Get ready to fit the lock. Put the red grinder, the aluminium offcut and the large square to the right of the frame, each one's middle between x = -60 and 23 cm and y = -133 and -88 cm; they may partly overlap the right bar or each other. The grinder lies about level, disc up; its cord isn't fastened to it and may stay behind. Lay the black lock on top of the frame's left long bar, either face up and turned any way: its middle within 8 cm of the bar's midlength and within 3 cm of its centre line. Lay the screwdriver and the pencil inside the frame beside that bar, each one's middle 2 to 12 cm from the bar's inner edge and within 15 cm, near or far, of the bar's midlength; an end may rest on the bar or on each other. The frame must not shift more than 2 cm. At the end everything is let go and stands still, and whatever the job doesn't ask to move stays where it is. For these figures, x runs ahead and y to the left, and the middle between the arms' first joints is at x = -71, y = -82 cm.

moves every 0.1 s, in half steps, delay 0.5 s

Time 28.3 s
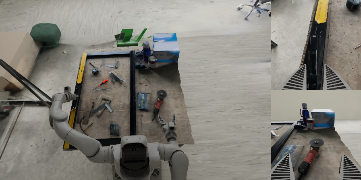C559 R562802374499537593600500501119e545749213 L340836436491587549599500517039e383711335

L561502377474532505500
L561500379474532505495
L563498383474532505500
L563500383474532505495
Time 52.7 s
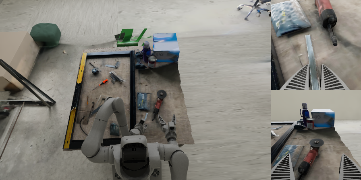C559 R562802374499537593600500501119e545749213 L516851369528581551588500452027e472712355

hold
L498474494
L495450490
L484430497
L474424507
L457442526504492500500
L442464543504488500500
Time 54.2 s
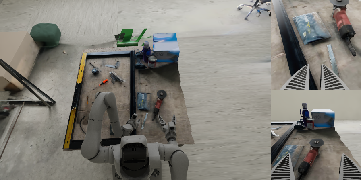C559 R562802374499537593600500501119e545749213 L497836378523580556592501461027e460697357

L393500584506480500495e404500501
L391502584506480500495
L393502582506482500495
L391500582506480500500
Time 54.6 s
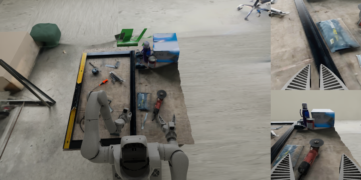C559 R562802374499537593600500501119e545749213 L477836394517576562596502472021e448697360

L389502582506480500500e407510483
L389502582506480500500e399516478
L385504580506478500500
L389504578506480498500
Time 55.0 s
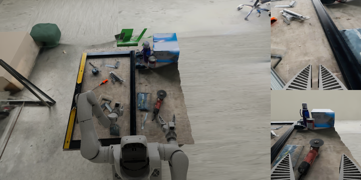C559 R562802374499537593600500501119e545749213 L457837411510574567599502483016e431697360

L392506576504480498495e431526476
L392506576504480500495e427532472
L380510571504480500500
L382512570504480500500
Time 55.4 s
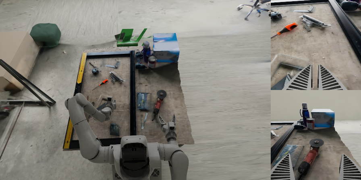C559 R562802374499537593600500501119e545749213 L437837428501570571600503496014e416699357

L388510572504480500500
L392510574504480500500e473548488
L398510566504482498500e474552491
L389522546502482500500
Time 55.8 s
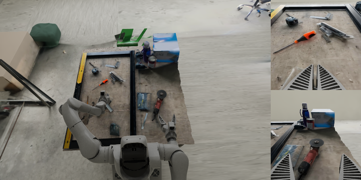C559 R562802374499537593600500501119e545749213 L417836444493567574600502508008e405704353

L422518536500486500495
L450510531500490500495
L475508515
L492508500
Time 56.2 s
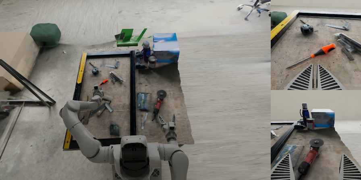C559 R562802374499537593600500501119e545749213 L397836462485563576598500519008e402711352

L500506496
L500504498
L500504498
hold
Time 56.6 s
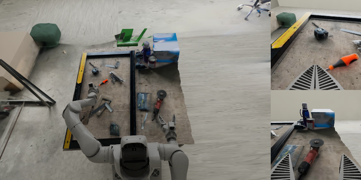C559 R562802374499537593600500501119e545749213 L383837469478561576596501527000e402717352

hold
hold
hold
L499518516
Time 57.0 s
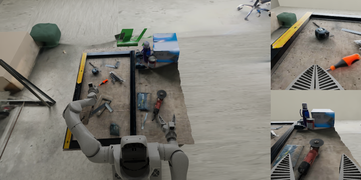C559 R562802374499537593600500501119e545749213 L382838469478562576596501528000e402718353

L498536532
L496552530
L497556524
L497548514
L500538506
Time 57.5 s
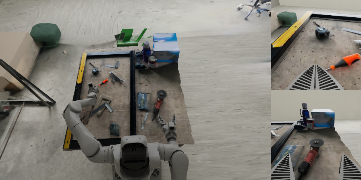C559 R562802374499537593600500501119e545749213 L382838470478562575596500528000e403719353

L500524502
L500516502
L500510502
L500508500
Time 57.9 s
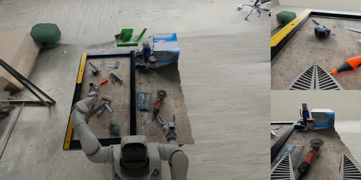C559 R562802374499537593600500501119e545749213 L381846476478562576596500528000e410729356

L509504486
L519498475
L522496469
L524496467e466478490
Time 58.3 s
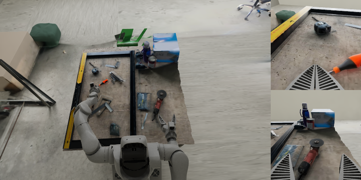C559 R562802374499537593600500501119e545749213 L381850477478562575596500528000e413734356

L526498467e469482488
L526502465
L530500468
L534502468
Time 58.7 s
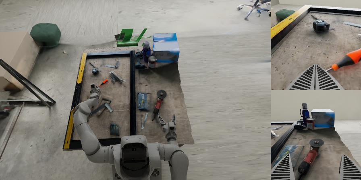C559 R562802374499537593600500501119e545749213 L384851474478562575596500529000e412733356

L536502470
L538502472
L531496478
L525490481
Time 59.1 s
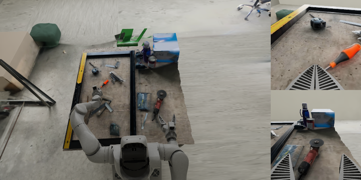C559 R562802374499537593600500501119e545749213 L390851468478562575596500529000e407729354

L517464491498508500507
L508440502500516500507
L509436517498534500518e450442471
L515448519494548502516e450448469
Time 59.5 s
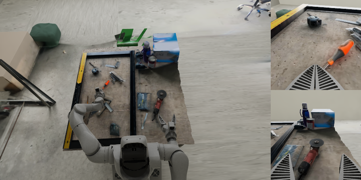C559 R562802374499537593600500501119e545749213 L397851463478562575596500529000e406727354

L505460512492550502522
L503466514492548502516
L501472514494538502515
L501478512498528502508
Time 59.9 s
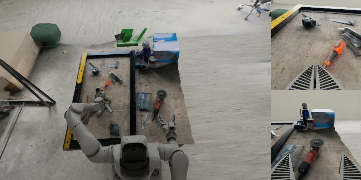C559 R562802374499537593600500501119e545749213 L401845461485564576598500519005e402720352

L500490506500514502505
L496498502
L498502498
L498502498
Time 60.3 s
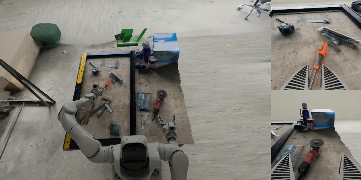C559 R562802374499537593600500501119e545749213 L406838464512568573599499485031e396713349

L498502498
L498502498
hold
hold
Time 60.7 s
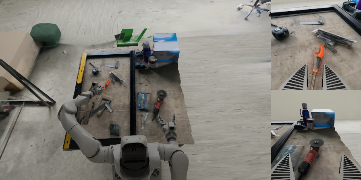C559 R562802374499537593600500501119e545749213 L406836465518568571597499477037e397712349

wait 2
L505520514500502502500
L511542527
L516558529498504498496
L517564525
L511554515
L510544505
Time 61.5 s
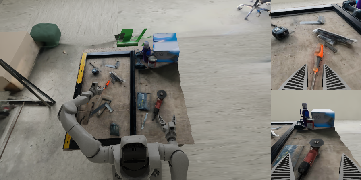C559 R562802374499537593600500501119e545749213 L406836466518568571597500476037e398714349

L506528502
L506518502
L504510502
L504508502
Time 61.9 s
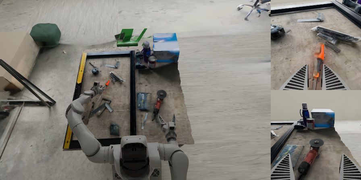C559 R562802374499537593600500501119e545749213 L408845472519568571596501474033e405724354

L504504502500498498467
L504502500500498498467
L502500502500498498482
L502498502500498498482
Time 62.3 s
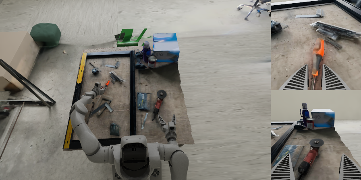C559 R562802374499537593600500501119e545749213 L408850472519569570596501473033e409730355

L502498502500498498482
L504476492
L505452482
L499438484e447434477
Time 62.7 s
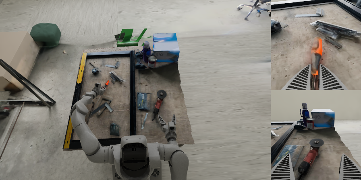C559 R562802374499537593600500501119e545749213 L408851472519569570596501473018e409730355

L498434492e451444475
L494462494
L494482500
L496496500
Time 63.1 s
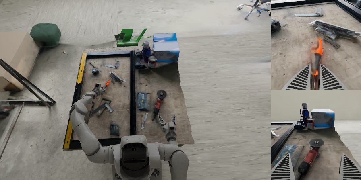C559 R562802374499537593600500501119e545749213 L410850470519570569597500474018e407727354

L496500500
L496500500
hold
hold
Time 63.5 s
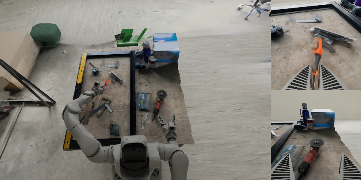C559 R562802374499537593600500501119e545749213 L410841469519569570597499475018e400718351

hold
hold
L474500495500496500490
L451500487500490500490
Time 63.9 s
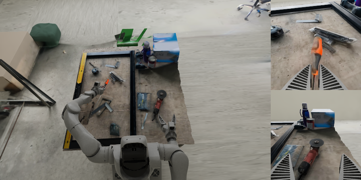C559 R562802374499537593600500501119e545749213 L410841468519569570597500474018e400718351

L421498478500480500490
L405496475502474498490
L389492472502472498490
L384494469502470498490
L382492469502468498490e452504455
L382494469502470498490e455510453
L392512460498474498490
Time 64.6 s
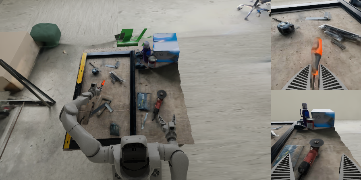C559 R562802374499537593600500501119e545749213 L398841465512569571599501483018e396717348

L408518463498478498490
L445524483500484498490
L466538490500490498490
L490542497
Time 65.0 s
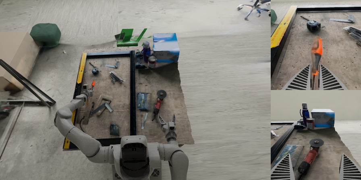C559 R562802374499537593600500501119e545749213 L375839460497568573600500503018e388716342

L502540500
L508530502
L508522502
L508508504
